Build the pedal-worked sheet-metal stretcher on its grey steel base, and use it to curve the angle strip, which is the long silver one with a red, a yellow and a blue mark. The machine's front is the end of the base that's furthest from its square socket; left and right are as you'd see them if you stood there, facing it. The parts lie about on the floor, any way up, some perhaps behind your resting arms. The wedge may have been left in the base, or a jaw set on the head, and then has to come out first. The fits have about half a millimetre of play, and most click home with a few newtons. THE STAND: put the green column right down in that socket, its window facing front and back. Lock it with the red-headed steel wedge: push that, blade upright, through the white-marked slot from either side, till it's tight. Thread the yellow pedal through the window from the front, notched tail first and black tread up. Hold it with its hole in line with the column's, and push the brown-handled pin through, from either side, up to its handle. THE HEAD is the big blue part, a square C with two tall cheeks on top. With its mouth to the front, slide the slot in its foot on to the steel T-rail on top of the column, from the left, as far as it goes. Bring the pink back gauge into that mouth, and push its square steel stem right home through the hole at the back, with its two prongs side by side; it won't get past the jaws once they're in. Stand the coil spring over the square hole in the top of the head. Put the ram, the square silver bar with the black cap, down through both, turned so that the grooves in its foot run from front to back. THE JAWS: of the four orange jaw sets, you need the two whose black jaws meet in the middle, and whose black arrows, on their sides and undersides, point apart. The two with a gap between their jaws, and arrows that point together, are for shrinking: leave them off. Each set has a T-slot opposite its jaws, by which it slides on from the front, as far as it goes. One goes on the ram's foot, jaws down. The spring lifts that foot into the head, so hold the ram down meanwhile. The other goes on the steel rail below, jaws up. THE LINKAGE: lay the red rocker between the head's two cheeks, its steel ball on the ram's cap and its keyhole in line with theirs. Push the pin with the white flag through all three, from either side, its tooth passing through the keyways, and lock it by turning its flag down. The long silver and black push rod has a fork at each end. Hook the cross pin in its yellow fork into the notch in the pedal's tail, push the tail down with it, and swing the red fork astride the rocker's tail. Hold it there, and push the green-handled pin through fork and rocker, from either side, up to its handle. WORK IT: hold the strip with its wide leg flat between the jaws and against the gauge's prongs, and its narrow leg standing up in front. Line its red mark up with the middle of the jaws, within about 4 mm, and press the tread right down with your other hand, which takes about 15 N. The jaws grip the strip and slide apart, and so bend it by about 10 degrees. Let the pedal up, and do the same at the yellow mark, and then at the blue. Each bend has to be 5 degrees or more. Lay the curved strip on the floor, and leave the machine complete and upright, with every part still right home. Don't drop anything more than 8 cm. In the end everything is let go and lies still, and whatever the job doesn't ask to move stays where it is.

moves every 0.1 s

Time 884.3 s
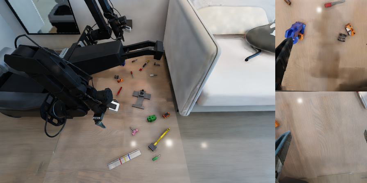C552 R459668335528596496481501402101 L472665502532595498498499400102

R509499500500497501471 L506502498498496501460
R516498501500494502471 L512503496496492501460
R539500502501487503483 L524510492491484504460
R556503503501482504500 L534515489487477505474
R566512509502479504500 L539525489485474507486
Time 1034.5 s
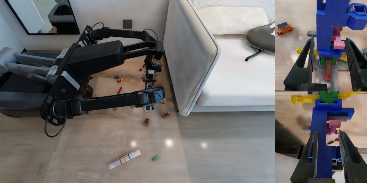C552 R521709400508586550400504509028 L524709417495525403400496504042

R489489491499498503500
R488497496499497503500
R486502499499497504500
R487504499499498504500
R488503499499498503500
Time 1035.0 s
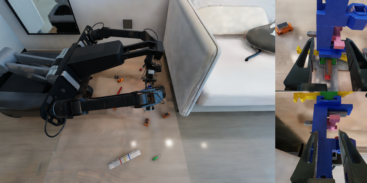C552 R520706398507586550400503509028 L524709417495525403400496504042

R488503500499498503500
R489503500499498503500
R492503500
R495502500
R497501500
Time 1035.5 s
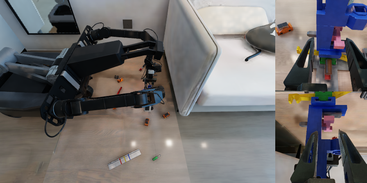C552 R518706398505587550400501508028 L524709417495525403400496504042

R498501500
hold
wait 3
L498503502503500503522
L495506504505499507522
L487512509511498516513
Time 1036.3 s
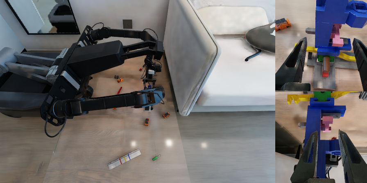C552 R518707398505587550400501507028 L523710418494530405401489503063

L480518514516497522500
L474519518519496526500
L472519521520496526500
L469516524521496526500
L468515526522495525500
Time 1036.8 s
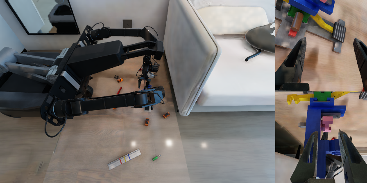C552 R518707398505587550400501507028 L510720427482556419415450484064

L466512529523494524500
L465510531524495523500
L463507534525495523500
L463505536525494522500
L462500539527495520500
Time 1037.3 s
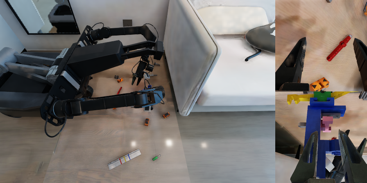C552 R518707398505587550400501507028 L493724444463576446442436449064

L462497542528495518500
L463495541528495516500
L464495541528496515500
L463500539529495515500
L463505537530494515500
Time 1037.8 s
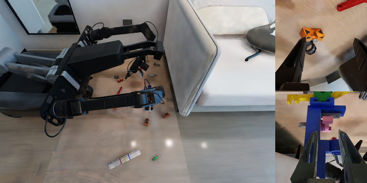C552 R518707398505587550400501507028 L476724464446582483464459416064

L463512534530494514500
L462517531529495514500
L470516525524497510500
L477513520520498507500
L485508514514499504500
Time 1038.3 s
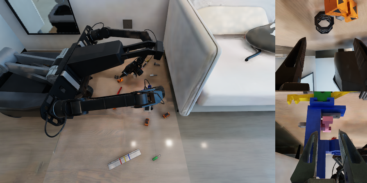C552 R518707398505587550400501507028 L462729478433573512476494403064

L490506509509499502500
L495503504504500501500
L498502502
L499501501
hold
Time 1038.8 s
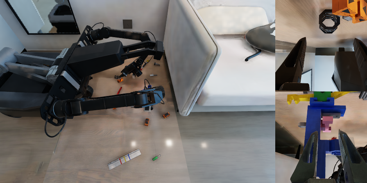C552 R518707398505587550400501507028 L460730479432571516476499403064

hold
hold
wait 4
L497504501
L494508501
L487514502
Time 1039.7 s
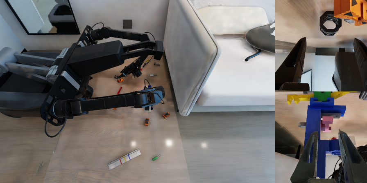C552 R518707398505587550400501507028 L459732480432571517476500403064

L482519503
L482517503
L484513503
L490508501
L493506501
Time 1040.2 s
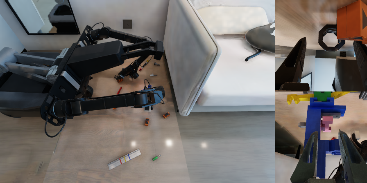C552 R518707398505587550400501507028 L453739481432571517476500403064

L496503500500499500460
L498501499500499500460
L499499499499499500460
L499499499499500500467
L499499499500500500467
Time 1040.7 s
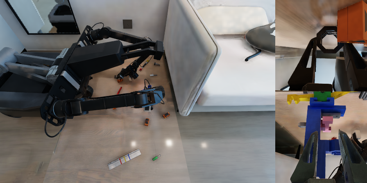C552 R518707398505587550400501507028 L452740481432571517476500403035

L500500499500500500467
hold
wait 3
R498500492498500500522 L500493500
R496500485495500500522 L500486500
R490499466489500501512 L504473496497502497490
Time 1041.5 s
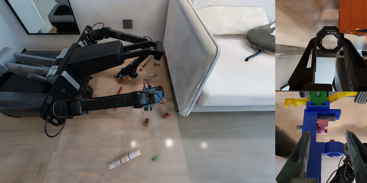C552 R516707395503589546400500507049 L451737481432571517476500403035

R487497451484500500500 L510464490494504494490
R482493441481499501500 L521461478487509488490
R477491440481499501500 L530463470481514482490
R476489442482499501500 L535460466478515477490
R475488445482499501500 L535455468478515476490
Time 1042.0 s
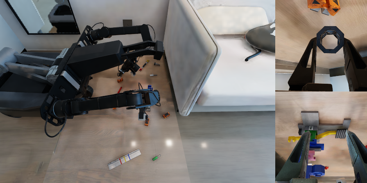C552 R505704368501599516400500506050 L464719470457590507454485412035

R479489455485500501500 L533449474479514475490
R482490464488500501500 L532445478479512475490
R487493476492499501500 L532452476480509476490
R492495484495499501500 L533461470481507478490
R497497492 L535479457483506481490
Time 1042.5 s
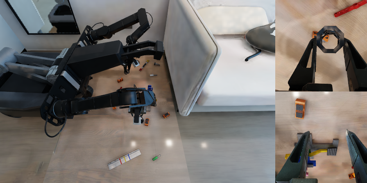C552 R499700355499600501400499506050 L481698456495598480431482430035

R499499495 L537491448483506483490
R500499498 L540498441484505483490
R500499498 L540498438485504482490
L540494437486504480490
L540491438486504478490
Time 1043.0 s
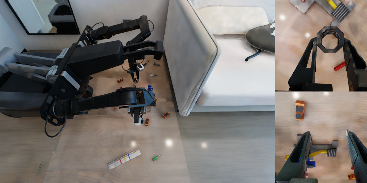C552 R499700355499600500400499506050 L500696428522587455419490442035

L538487441487503477490
L537486446489502476490
L526495463493501484490
L516506480496499492490
L510509493499499497490
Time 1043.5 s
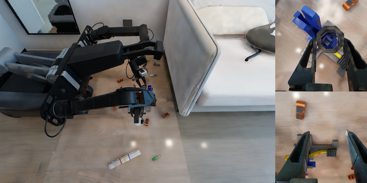C552 R499700355499600500400499506050 L513693409542571443417504445035

L507510498
L504505500
L501503500
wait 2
L499501500
L499501500
L498502500501501500490
L498502500
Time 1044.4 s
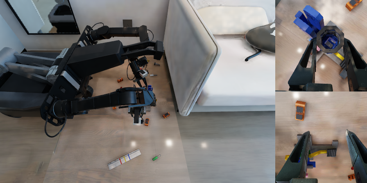C552 R499700355499600500400499506050 L514695409543571443417505444035

L499503500
L499505500
L500506500
L500505500501500501490
L500504501
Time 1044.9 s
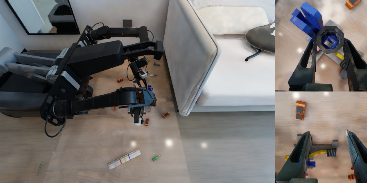C552 R499700355499600500400499506050 L514697409542571443417506445035

L500502501
L499502501
L500500500
hold
hold
hold
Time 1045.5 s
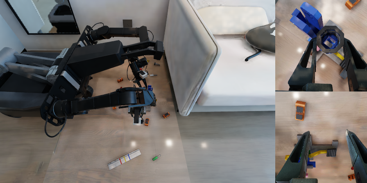C552 R499700355499600500400499506050 L514697409542571443416506445035

L500500500500500500514
L500500500500500500507
L500500500500500500505
hold
hold
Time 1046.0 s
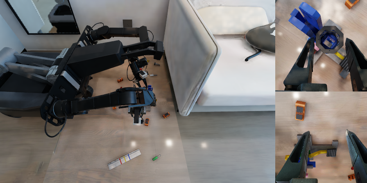C552 R499700355499600500400499506050 L513697409541571444416506446042

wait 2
L498497503
L496494505
L491487510
L489481514
L491481512
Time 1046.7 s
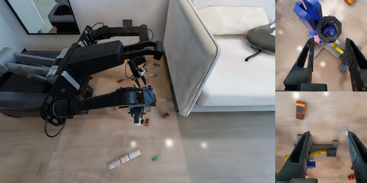C552 R499700355499600500400499506050 L510693413542572444417506445042

L493486509
L496493504
L499496501
L500498500
L500498500
L500498501
L500498500
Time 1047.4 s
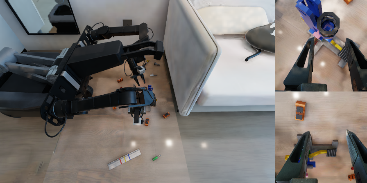C552 R499700355499600500400499506050 L509691414541572444417505445042

L500498500
hold
hold
hold
hold
L503503508502498501519
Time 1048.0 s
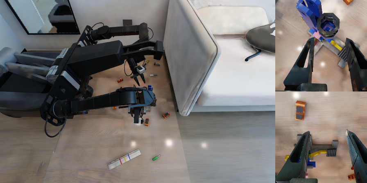C552 R499700355499600500400499506050 L509691415542572444417506445045

L505505516503496503519
L513516534508492504512
L519526550513489506500
L524535552515488504500
L527538547515490502500
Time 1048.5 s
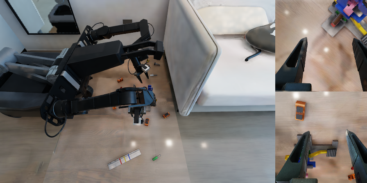C552 R499700355499600500400499506050 L517700432544582463425510435061

L527542548516490501500
L528542551516490501500
L528539555516490500500
L527537557516490500500
L524532560515490500500
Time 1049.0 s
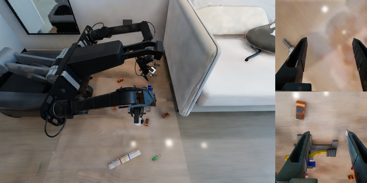C552 R499700355499600500400499506050 L530718457547588493436528428061

L524529562515491500500
L523524564515491499500
L522520565515490499500
L520516567514490499500
L519512568514491499500
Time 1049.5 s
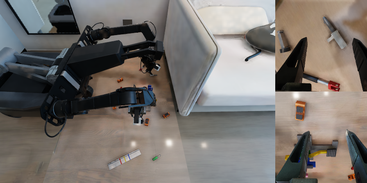C552 R499700355499600500400499506050 L541727488547585522449547428061

L518507568514492499500
L516504566514492498500
L513501556511493498500
L509500546509494499500
L505500531506496500500
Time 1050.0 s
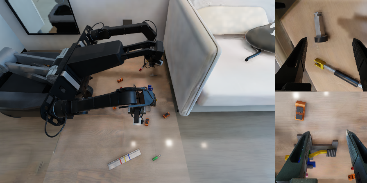C552 R499700355499600500400499506050 L548727514546578543458561433061

L503501521504497500500
L500502510
L499503505
L499503502
L499503502
L499503502
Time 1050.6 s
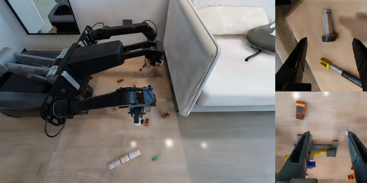C552 R499700355499600500400499506050 L549727517545577545459563434061

L498503502
L498502502
hold
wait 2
L500503502497499498500
L501506504494499496500
